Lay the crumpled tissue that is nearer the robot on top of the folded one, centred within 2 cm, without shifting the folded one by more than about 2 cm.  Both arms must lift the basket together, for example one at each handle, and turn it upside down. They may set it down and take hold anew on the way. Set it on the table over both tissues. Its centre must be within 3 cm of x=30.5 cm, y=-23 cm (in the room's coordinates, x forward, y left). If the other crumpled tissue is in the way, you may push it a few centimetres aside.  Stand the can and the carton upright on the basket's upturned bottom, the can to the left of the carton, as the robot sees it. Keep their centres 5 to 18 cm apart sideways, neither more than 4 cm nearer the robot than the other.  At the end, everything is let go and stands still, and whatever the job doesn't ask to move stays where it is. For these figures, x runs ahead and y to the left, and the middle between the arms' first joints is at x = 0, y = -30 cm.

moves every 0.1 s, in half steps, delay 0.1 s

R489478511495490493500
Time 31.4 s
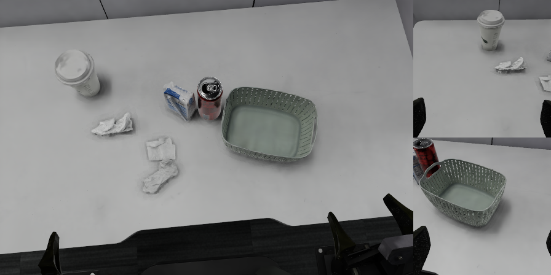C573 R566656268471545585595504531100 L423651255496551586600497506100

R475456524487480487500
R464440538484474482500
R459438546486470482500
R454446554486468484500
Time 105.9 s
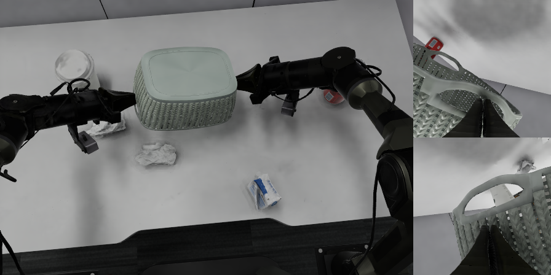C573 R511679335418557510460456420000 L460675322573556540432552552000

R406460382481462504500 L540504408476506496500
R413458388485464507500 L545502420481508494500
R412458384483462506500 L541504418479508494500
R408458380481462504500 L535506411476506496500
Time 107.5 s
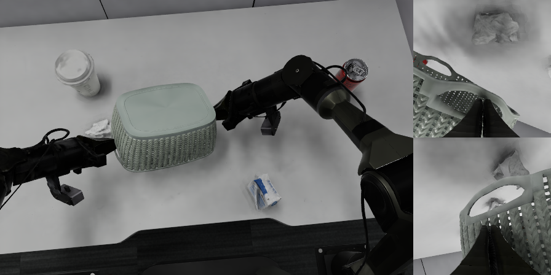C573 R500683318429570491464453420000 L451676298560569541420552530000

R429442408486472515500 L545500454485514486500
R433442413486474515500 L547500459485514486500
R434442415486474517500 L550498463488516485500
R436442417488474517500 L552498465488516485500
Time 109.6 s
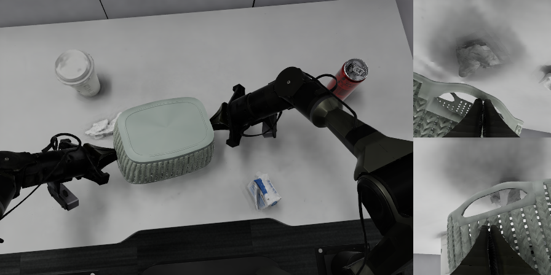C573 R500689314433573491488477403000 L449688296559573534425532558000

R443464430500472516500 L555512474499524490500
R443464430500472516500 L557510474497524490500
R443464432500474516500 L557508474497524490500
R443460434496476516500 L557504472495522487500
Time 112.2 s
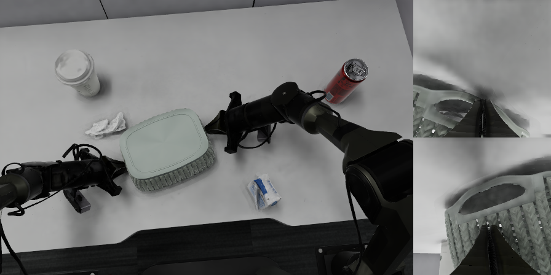C573 R499700315430571497488483402000 L450712294557577528430527567000

R498502496498500500500 L509490487497504494500
R508498499 L500488484497504494500
R518494502 L492488481498504496500
R531480507500494500514 L480476480498504496514
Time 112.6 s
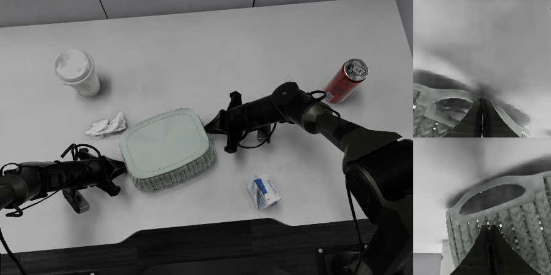C573 R499700316430571497487483402002 L449709294559576529431528567002

R543468509502490498506 L470468481500502498507
R557460512513480491505 L459464488504498502509
R563454515522474486500 L454460497508494505506
R565460513528468481508 L449458509511488507519
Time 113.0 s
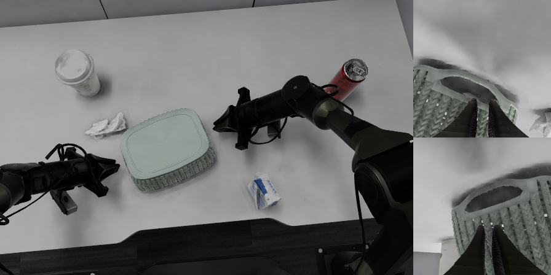C573 R508696317433574495497490401008 L442702294557575535429524566017

R565466511530466479507 L448456517515486508515
R565470511531464477510 L446454520517486510521
R565472513533462477507 L443454522517486510515
R567472513533462477510 L444452520517484510521
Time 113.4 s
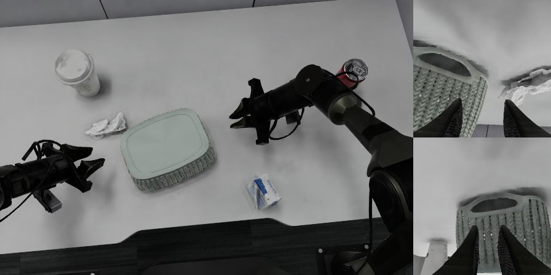C573 R516692318442581495512503401019 L433694298550573547422514561041

R567472513533462477507 L444452516517484510515
R567472513533462475510 L444452512519484512522
R569472515533462475507 L443450510519484512516
R569472515533464475510 L443448508519484514522
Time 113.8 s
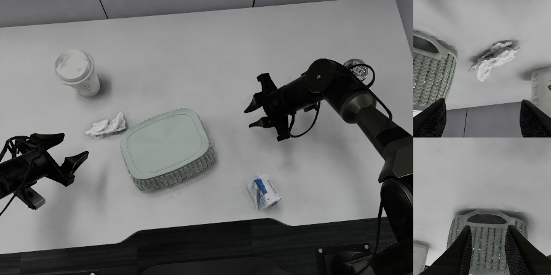C573 R525689320453588499533516407031 L424685301540569560415502553070

R569472515535464475507 L443446508519484514515
R569472515535464475510 L443444504518484516522
R571472515533462475507 L442444500518484516515
R571476515533464475510 L462464498511490511507
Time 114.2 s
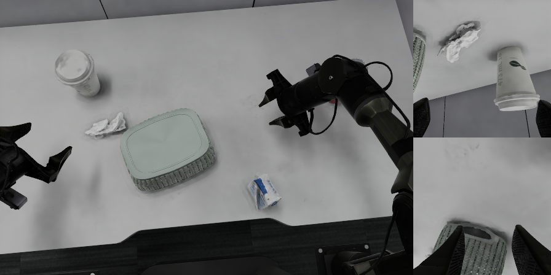C573 R536685322463593507555528422044 L413674303526563573410488543099

R571476513533464475507 L482486498503496506500
R571476513533464475510 L496500498
R571476517535464475507 L498504498
R570474519537464474510 L498506498
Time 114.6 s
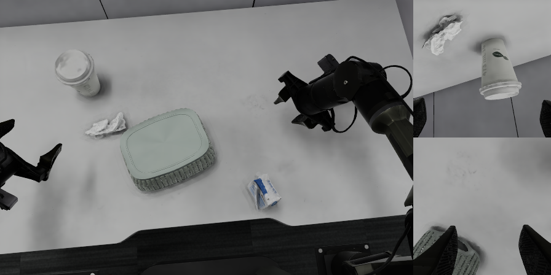C573 R545683322471595514571531437055 L412673303524562574410486541099

R570474519537464474507 L498506498
R570472519537464474510 L498506498
R570472521535464475507 L498504498
R568472521535464475510
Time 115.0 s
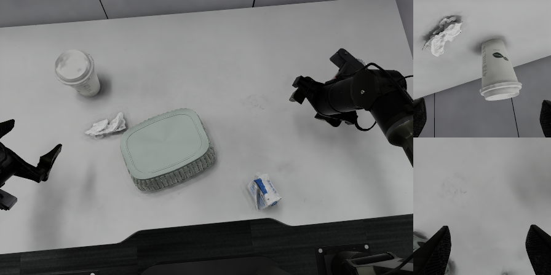C573 R555680324478594526585532458067 L412673303524563574410486542099

R568472521537464476507
R568470519537464474510
R568470519537464474507
R566468519537464474510
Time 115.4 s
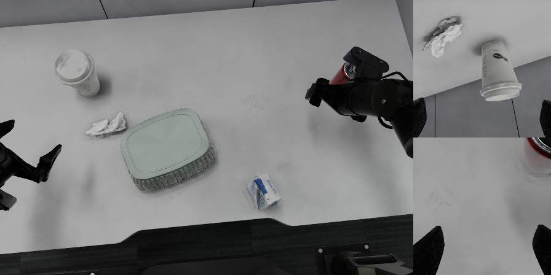C573 R565678326482591538595527482079 L411673303524563574410486542099

R564468519537464474507
R558468518535466477510
R552470518530470481507
R545474515526476483500
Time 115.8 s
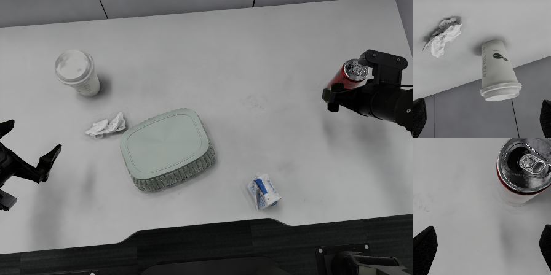C573 R574675328483585549598517504091 L411673303524563574410486542099

R537476512524482486507
R531478511519486488507
R527480511517488490500
R525480509515490490500
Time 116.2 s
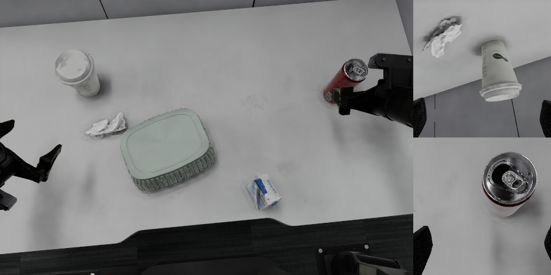C573 R579673330482582555598511516097 L411673303524563574410486542099

R525482507515492490500
R525482507515492490500
R521482508513494491500
R515484508511496493500
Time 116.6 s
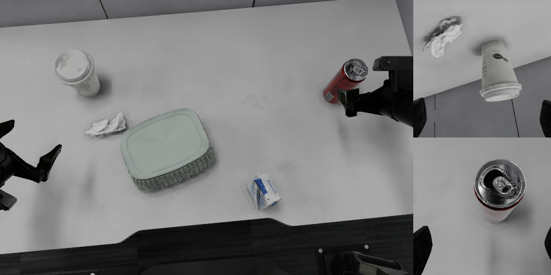C573 R581672330482579558597506522097 L411673303524563573410486542099

R512486505506500497500
R510486503506502497500
R510488503
R510488503
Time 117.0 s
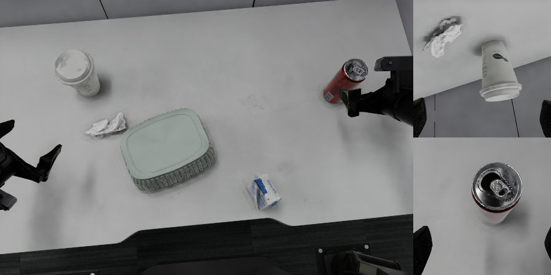C573 R582672331482578560597505522097 L411673303524563573410486542099

R508490503
R506494501
R502496500
hold
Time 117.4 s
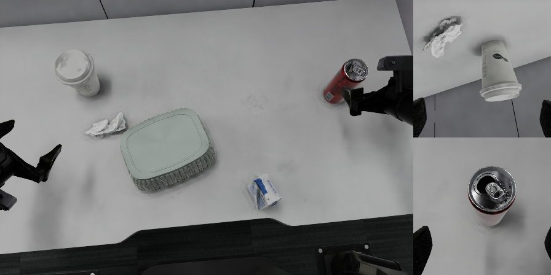C573 R583671331483578561598504522097 L411673303524563573410486542099

hold
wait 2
R500518522
R499536544
R496552556
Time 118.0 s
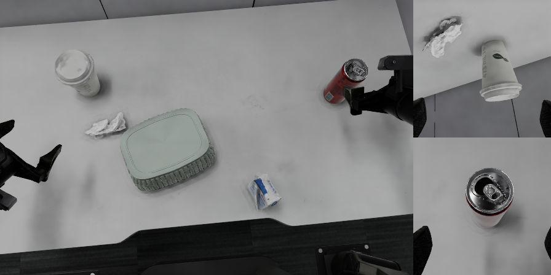C573 R583672333484578561598504521097 L411673303524563573410486542099

R492554557
R488552553
R487550551
R487544543
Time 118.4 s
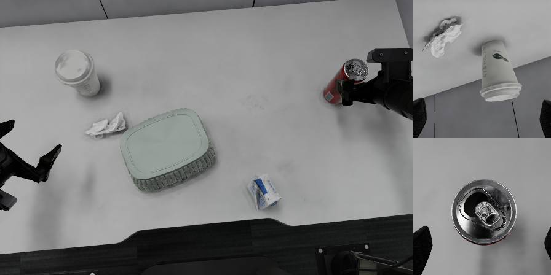C573 R582682341484578561598504521097 L411673303524563573410486542099

R490536537
R494522523500498502460
R494512515500498502460
R495506510500498500460
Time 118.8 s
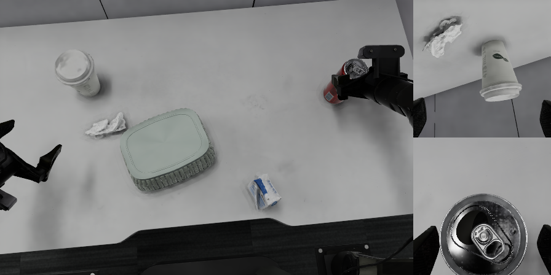C573 R582686345484578561598504521065 L411673303524563573410486542099

R495504508500500500460
R497504506500500500460
R495504506498500502460
R498504504498500502460
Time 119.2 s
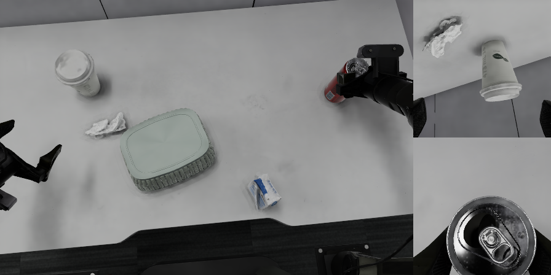C573 R582686345484577561598504521056 L411673303524563573410486542099

R492482499498498502490
R486462497
R469450489498494500490
R456442481500492500490
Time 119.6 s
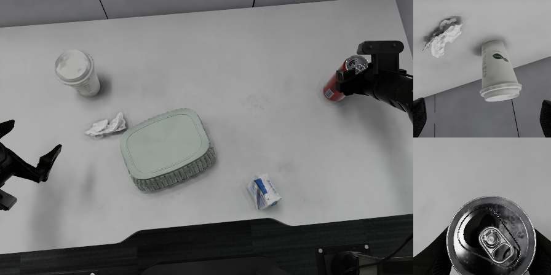C573 R579682345483578560597504522055 L411673303524563573410486542099

R440448474500490500490
R431456469500488500490
R427460468500488498490
R425466466500488498490
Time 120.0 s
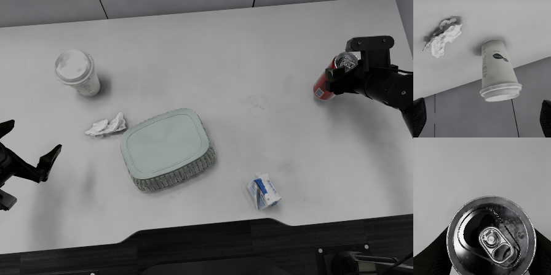C573 R569675342479578559596504528056 L411673303524563573410486542099

R427470464500488500490
R428470462498488500490
R428472462498488500490
R428472462498488498490
